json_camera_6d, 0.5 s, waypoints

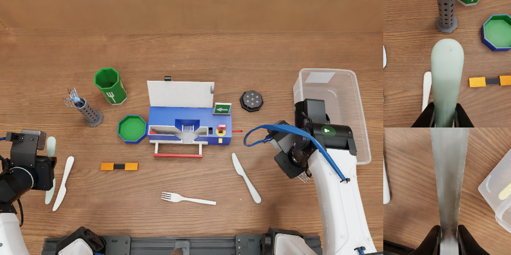R 267 92 722, 14 30 94, 82 -58 6, 16. L -350 82 666, 6 -25 97, 100 8 -4, 17. Camera 861, -1 -35 -94
{"right": {"position": [0.267, 0.092, 0.722], "rotation": [-0.562, -0.759, 0.329, 0.815, -0.576, 0.065], "gripper": 0.016}, "left": {"position": [-0.350, 0.082, 0.666], "rotation": [0.063, -0.966, -0.250, 0.996, 0.076, -0.042], "gripper": 0.017}}

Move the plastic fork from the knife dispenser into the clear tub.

{"right": {"position": [0.414, 0.004, 0.758], "rotation": [-0.129, -0.926, 0.353, 0.962, -0.204, -0.183], "gripper": 0.012}, "left": {"position": [-0.350, 0.082, 0.666], "rotation": [0.064, -0.966, -0.251, 0.996, 0.076, -0.041], "gripper": 0.010}}
